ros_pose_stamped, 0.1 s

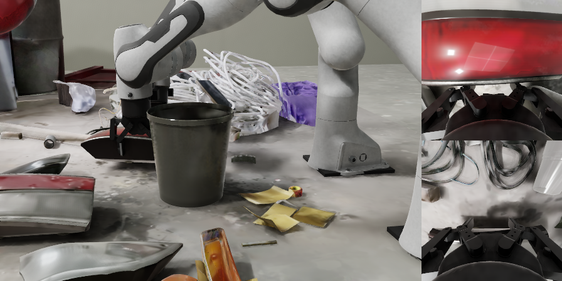R 491 -449 54, 5 23 -97, -97 23 0, 85. L 544 -251 68, -4 -5 -100, -96 28 2, 85. Camera 569 1007 447, -16 -95 -27, -99 17 0
right_pose: {position: {x: 0.4913, y: -0.4494, z: 0.0540}, orientation: {x: -0.618, y: 0.777, z: 0.075, w: 0.092}}
right_gripper: {position: 0.0850}
left_pose: {position: {x: 0.5440, y: -0.2512, z: 0.0681}, orientation: {x: 0.601, y: -0.799, z: 0.008, w: 0.028}}
left_gripper: {position: 0.0850}

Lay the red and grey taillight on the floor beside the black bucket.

right_pose: {position: {x: 0.4956, y: -0.4295, z: 0.0478}, orientation: {x: -0.620, y: 0.773, z: 0.085, w: 0.101}}
left_pose: {position: {x: 0.5383, y: -0.2680, z: 0.0637}, orientation: {x: 0.604, y: -0.796, z: 0.022, w: 0.040}}
